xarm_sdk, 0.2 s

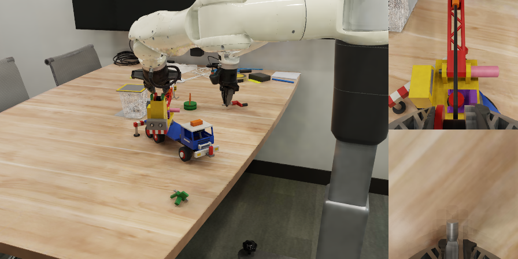R 462 -425 24, 5 -4 -100, 73 -68 6, 8. L 572 -15 175, 19 -61 -77, -96 -29 -1, 28. Camera 47 1043 529, 33 -86 -38, -93 -36 -1
right.set_servo_cartesian([461.8, -425.2, 24.1, 176.4, -0.3, 46.8])
right.set_gripper_position(72)
left.set_servo_cartesian([572.2, -15.4, 174.6, -179.5, -39.6, -73.7])
left.set_gripper_position(263)

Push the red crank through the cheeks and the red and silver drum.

right.set_servo_cartesian([461.7, -425.4, 16.9, 176.4, -0.3, 46.5])
right.set_gripper_position(0)
left.set_servo_cartesian([572.1, -15.4, 174.3, -179.5, -39.5, -73.7])
left.set_gripper_position(150)
